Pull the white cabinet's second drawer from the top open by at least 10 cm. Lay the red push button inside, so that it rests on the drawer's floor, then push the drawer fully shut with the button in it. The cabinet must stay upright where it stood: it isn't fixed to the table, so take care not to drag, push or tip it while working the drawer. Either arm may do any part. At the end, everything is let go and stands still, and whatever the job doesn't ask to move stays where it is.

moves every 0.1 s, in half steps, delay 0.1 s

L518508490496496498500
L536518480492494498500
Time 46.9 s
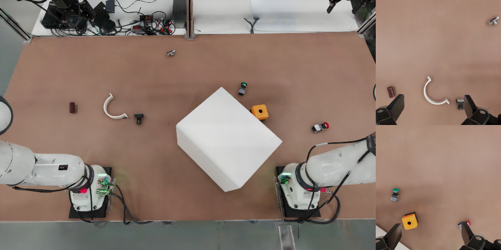C569 R645636418502600494600497491085e636593308 L389648415503600509600497502085e374589292

L575538459484488494485
L611552441476482490485
L635564428472476488475
L645570422468474488488
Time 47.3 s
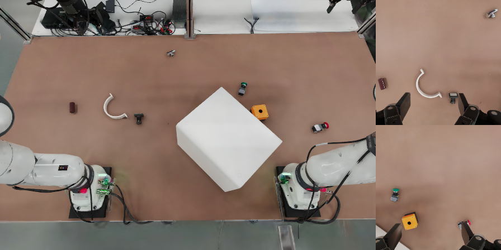C569 R645636418502600494600497491085e636593308 L399653410505600502600495508070e375589292

L647572418468474488478
L645572418468472488489
L643570418466472488477
L643570418466472488488
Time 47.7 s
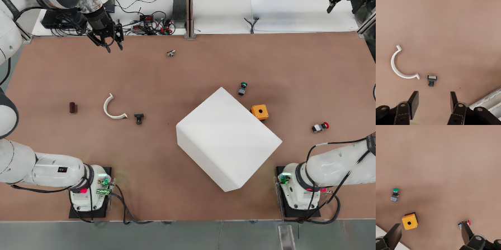C569 R645636418502600494600497491085e636593308 L421664398512598487597491521047e378590294

L643570418466472488476
L643570420464470488488
L643572422466470488479
L645572424466470488490
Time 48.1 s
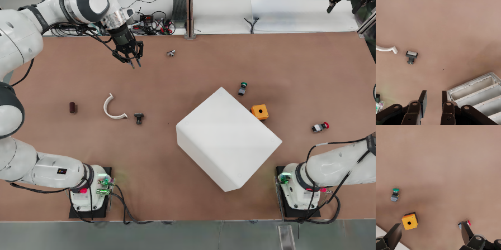C569 R645636418502600494600497491085e636593308 L443674385521594472593490536022e381591298

L645574424468470488488
L645574422470472490500
L643576422472474490495
L643574422472474490500
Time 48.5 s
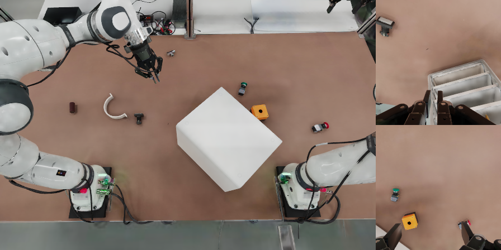C569 R645636418502600494600497491085e636593308 L465686373531586460587491549010e384593302

L641574422470474490495
L641576422470472490500
L637574426470472490495
L633572428470474492500
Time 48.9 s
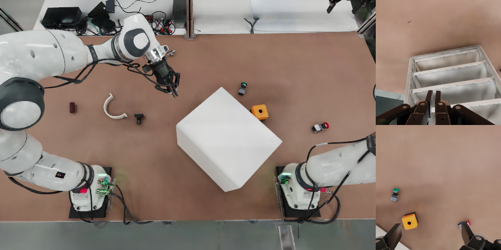C569 R645636418502600494600497491085e636593308 L486697360541577452580494560005e389597308

L607558443474478494500
L585544459480482496500
L552522481488488496500
L530504494494492498500
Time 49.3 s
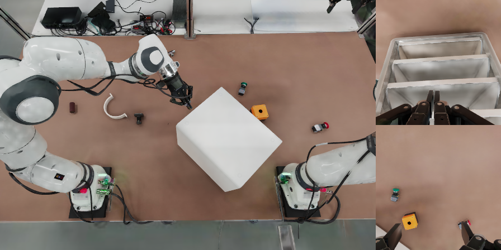C569 R645636418502600494600497491085e636593308 L501707351548570447574499567002e394601313

L516492502498494498499
L514488506498494500499
L514488506
L512488504
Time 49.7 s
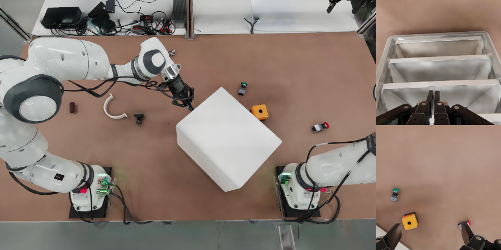C569 R645636418502600494600497491085e636593308 L502708350549569447573500568002e395602314

L512490504
L508494500
L504496500
L502500498
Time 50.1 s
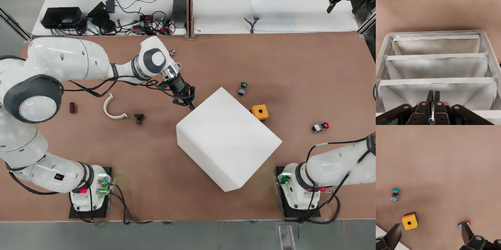C569 R645636418502600494600497491085e636593308 L504707351551568447572501570002e395602314

hold
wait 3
L512504488494500494499
L524510478490500488499
L536516466484502482499
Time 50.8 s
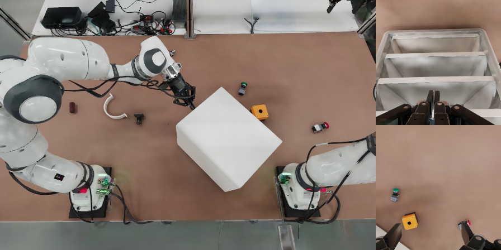C569 R645636418502600494600497491085e636593308 L505706350552567447571501570002e395602315

L541524459480504478499
L537528460484506482499
L532526464490506486499
L530518470496506490499
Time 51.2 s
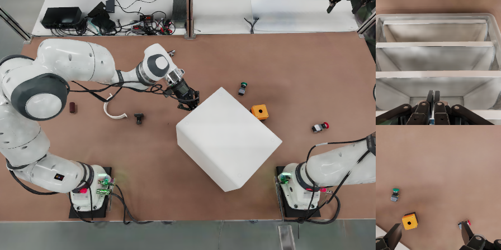C569 R645636418502600494600497491085e636593308 L510709344556558442571502571002e397605317

L532512474500504492499
L530514478502504494499
L526518482502504494499
L518524488502502494499
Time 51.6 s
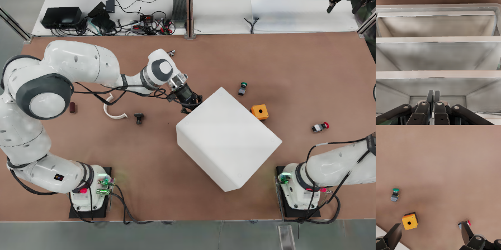C569 R645636418502600494600497491085e636593308 L514711340557557440571503570002e399606319

L514530494502502494499
L510534494502502494499
L510536494502504494499
L508528496502504494499
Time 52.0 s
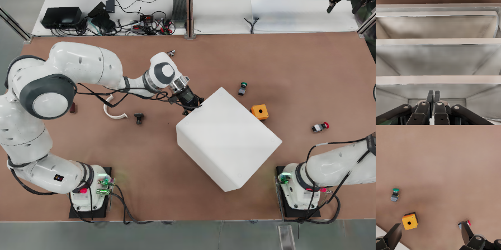C569 R645636418502600494600497491085e636593308 L516714339557557441571503570002e400607319

L506518498502504494499
L496512510504504496499
L486510522508504498499
L472510538518504508499
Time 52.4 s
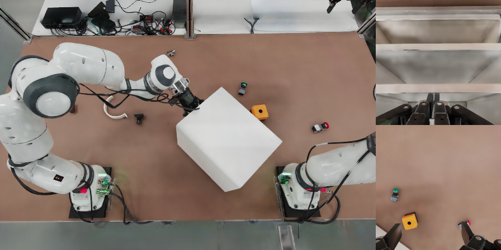C569 R645636418502600494600497491085e636593308 L516716339557557441571503570002e401608320

L457512547526504518499
L445510555536506530499
L435508559543504539499
L427506565545504541499
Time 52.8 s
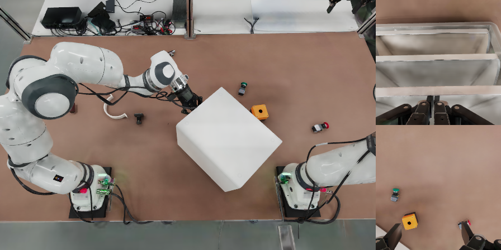C569 R645636418502600494600497491085e636593308 L513718344552567446571501570002e400607319

L421506569543502541499
L411506573541502539499
L401508579540502537499
L395508583538502536499
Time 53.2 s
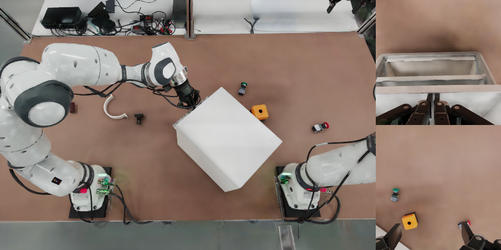C569 R645636418502600494600497491085e636593308 L505718355537584461572500570002e401603313

L393508585538502536499
L403506573534502532499
L415506559528502528499
L438504535520502520499
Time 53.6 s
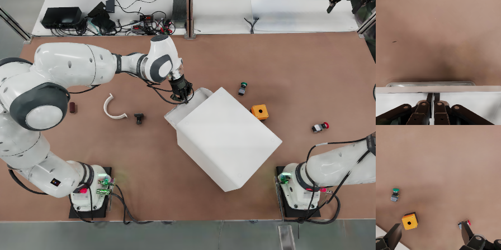C569 R645636418502600494600497491085e636593308 L494719367524594476571500570002e400601310

L452504517512502514499
L464504506508502510499
L466504502506502508499
L466504502506502508499
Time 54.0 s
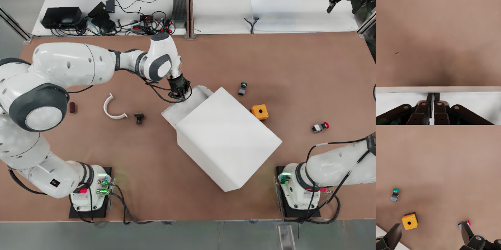C569 R645636418502600494600497491085e636593308 L491719370520596480571500570002e400601309

L466504502506502508499
L470504500504502506499
L476504498
L486504496
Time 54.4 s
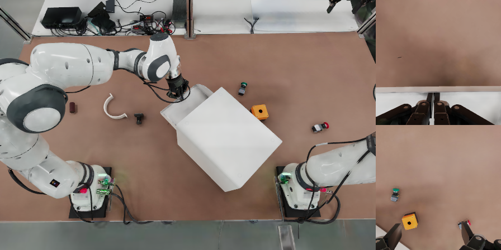C569 R645636418502600494600497491085e636593308 L488719370518597482572500570002e399600308

L494504498
L500504498
L502504500
L504504500
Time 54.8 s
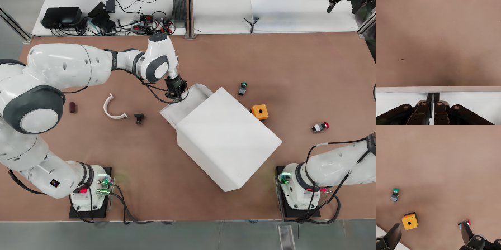C569 R645636418502600494600497491085e636593307 L487719370517597483572500570002e399599307

R508516486500488500500 L504482498
R516532470500476500500 L506460498
R531560442500456502500 L492442514496502498514
R543580415502442502500 L478426530494502494512
R553592391504432502500 L457440557488500488533
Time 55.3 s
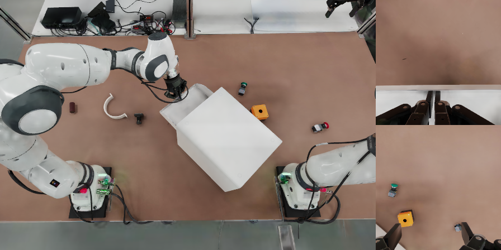C569 R647642417502600493600498504085e636592305 L486716370516597482572501570009e398599307

R556596375504426502500 L441462579484502482521
R552598369504424502495 L439494585480502478540
R550600369506424500495 L443520587476502474530
R548600373506422500493 L461544577476502472538
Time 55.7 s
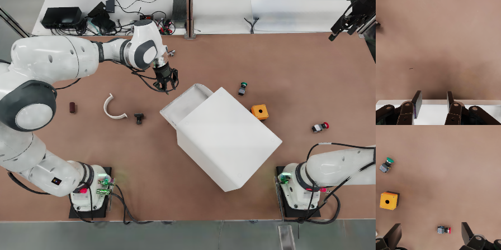C569 R655656404502600494592501540083e638588290 L473712380520595478571502570044e394598309

R546600377506422500500 L477564572474502470526
R546598379506422500500 L495564560476504472525
R546598383506424502500 L507558552480504476513
R543594389506424502500 L521530540486502480509
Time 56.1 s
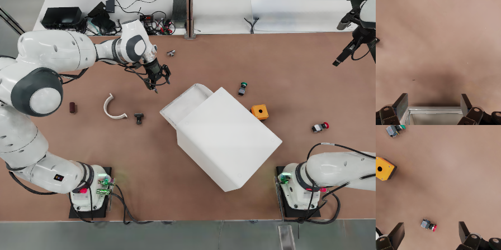C569 R663671389502600495570502572078e640587275 L463722387527591468571503570081e392603318

R541592395508422502500 L530506530492502482500
R535590404508422502500 L534488520494502484500
R531586410508422502500 L532478516496502486500
R529598410508430502495 L530478514496502486500
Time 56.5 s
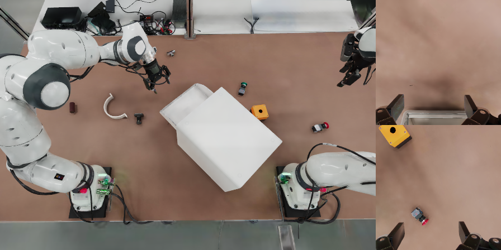C569 R670686375501600496537504593078e642587265 L463727390529589466571503570085e392607323

R529610410508438502495 L530480514496502486500
R529628408508446500495 L524486512496502488500
R529642406508452500500 L516496510498502492500
R527654412508456502500 L510504508
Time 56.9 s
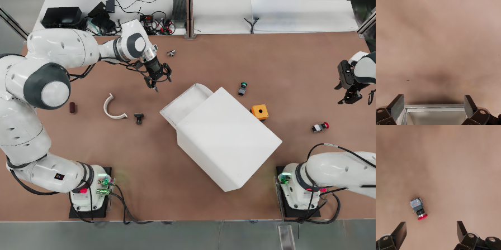C569 R677704363501600497507503600073e645588260 L466724391533587465572501569085e392607323

R527658416506458502500 L506506504
R529660424504460500500 L502504500
R535662430502460498500
R533638444500468498500 L498496496
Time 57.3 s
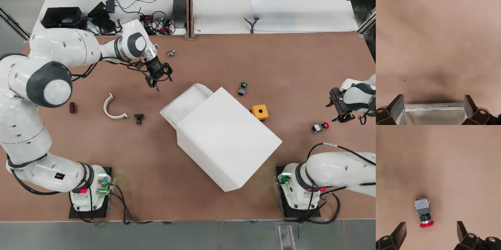C569 R680727351499600501487499599073e648588263 L467725392535587464572500569085e392609325

R531612456496474496500 L498496498
R518568478496484496500 L498496498
R508534496498490498500 L496496498
R500512504 L496496498
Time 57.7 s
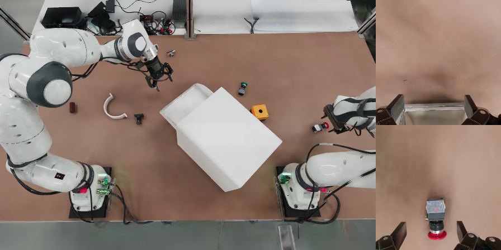C569 R684743343500600499474501597073e650588278 L467725392535586464572500569085e392609325

R500500508 L496496498
R500496508 L496496498
R500496508 L496496498
R498498508 L496496498
